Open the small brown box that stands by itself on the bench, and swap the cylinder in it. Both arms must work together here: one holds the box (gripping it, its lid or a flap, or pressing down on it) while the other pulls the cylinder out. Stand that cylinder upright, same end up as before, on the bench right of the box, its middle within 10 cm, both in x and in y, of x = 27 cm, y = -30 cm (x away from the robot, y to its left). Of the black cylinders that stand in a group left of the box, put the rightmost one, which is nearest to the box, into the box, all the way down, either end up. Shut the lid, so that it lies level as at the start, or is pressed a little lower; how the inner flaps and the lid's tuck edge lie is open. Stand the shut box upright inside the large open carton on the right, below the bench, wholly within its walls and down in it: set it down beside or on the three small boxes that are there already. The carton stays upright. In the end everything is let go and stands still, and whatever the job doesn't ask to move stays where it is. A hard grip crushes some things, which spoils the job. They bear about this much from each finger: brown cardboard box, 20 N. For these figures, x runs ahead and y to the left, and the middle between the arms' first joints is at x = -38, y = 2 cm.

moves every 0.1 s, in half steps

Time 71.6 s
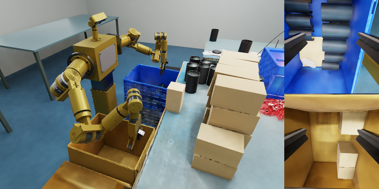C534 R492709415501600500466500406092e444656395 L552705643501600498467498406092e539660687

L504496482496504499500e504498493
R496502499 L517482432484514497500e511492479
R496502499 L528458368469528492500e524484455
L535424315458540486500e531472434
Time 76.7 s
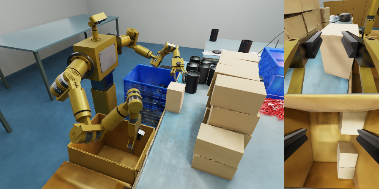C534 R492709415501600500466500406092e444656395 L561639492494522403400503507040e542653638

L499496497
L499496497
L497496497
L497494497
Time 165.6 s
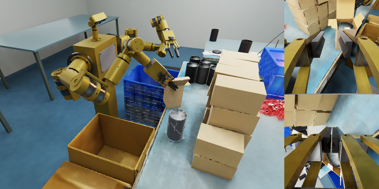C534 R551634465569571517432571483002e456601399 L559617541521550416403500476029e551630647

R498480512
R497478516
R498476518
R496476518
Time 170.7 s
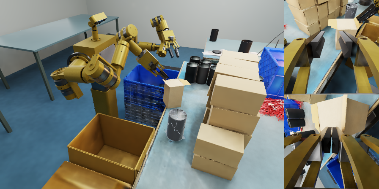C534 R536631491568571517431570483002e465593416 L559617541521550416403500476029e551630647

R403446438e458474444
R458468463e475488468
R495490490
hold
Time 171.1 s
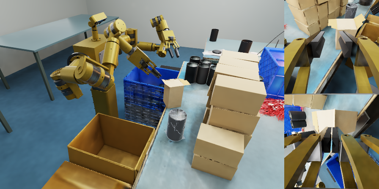C534 R527625485569570517432571483002e460590410 L559617541521550416403500476029e551630647

hold
hold
R508508501500500500540
R514516503500500500540
R514518503500500500530
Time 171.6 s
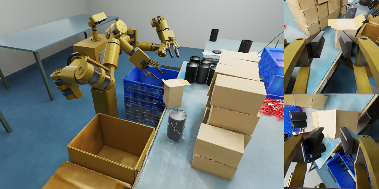C534 R529626485569570517432571484038e461591410 L559617541521550416403500476029e551630647

R512516502500498500511
R510516501
R510514501
R510512501
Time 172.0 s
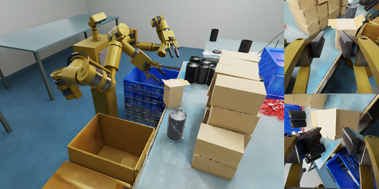C534 R531629486569570518432572483044e462594410 L559617541521550416403500476029e551630647

R508510501
R506510500
R506510502
R506510502
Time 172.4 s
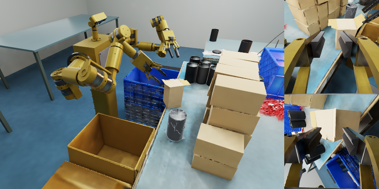C534 R533631486569570518432572483044e462595410 L559617541521550416403500476029e551630647

R506508502
R504508501
R504506501
R504506501
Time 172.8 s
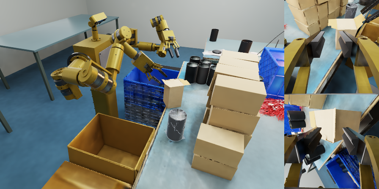C534 R534632486569570518432572483044e462596410 L559617541521550416403500476029e551630647

R504506501e495494496
R504506501e495494496
R503502499
R502502501
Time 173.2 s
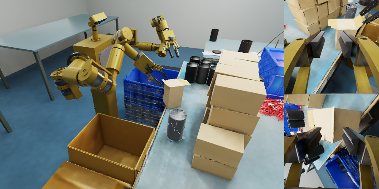C534 R534634487569570518432571482044e462596410 L559617541521550416403500476029e551630647

R504504499
R504504499
R502504501
R502504501
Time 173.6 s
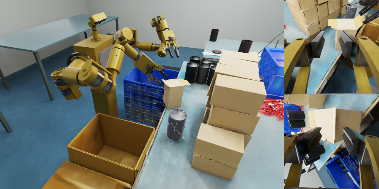C534 R535634487569570518432572483044e462596410 L559617541521550416403500476029e551630647

R504504501
R504504501
R502506501
R502504501
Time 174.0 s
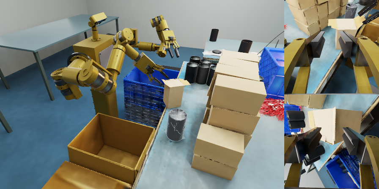C534 R536634487569570518432572483044e462596410 L559617541521550416403500476029e551630647

hold
hold
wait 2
R500500500500500500461
R500500500500500500461
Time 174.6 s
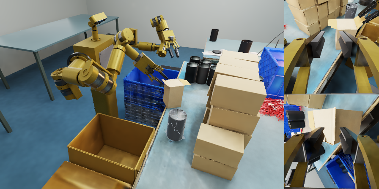C534 R536635487569570518432572483032e462596410 L559617541521550416403500476029e551630647

R500500500500500500474
R500500500500500500493
hold
hold
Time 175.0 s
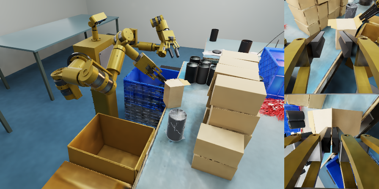C534 R536635487569570518432572483002e462596410 L559617541521550416403500476029e551630647

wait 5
R508492503
R518484504
R517484506
R517484506
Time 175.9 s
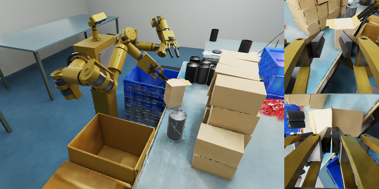C534 R539633487569571517432571483002e463596412 L559617541521550416403500476029e551630647

R519480506
R519480506
R519480506
R515484507
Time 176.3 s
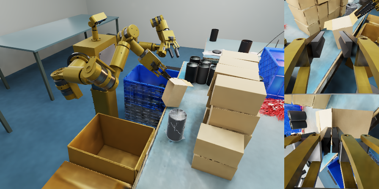C534 R543630488569571517431571483002e464594414 L559617541521550416403500476029e551630647

R509478505
R504472501
R503468503501500496500
R503468503
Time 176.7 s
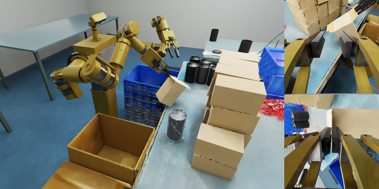C534 R544625489569570517432571483002e464592416 L559617541521550416403500476029e551630647

R502474501
R504474501
R504472501501500496500
R503470503
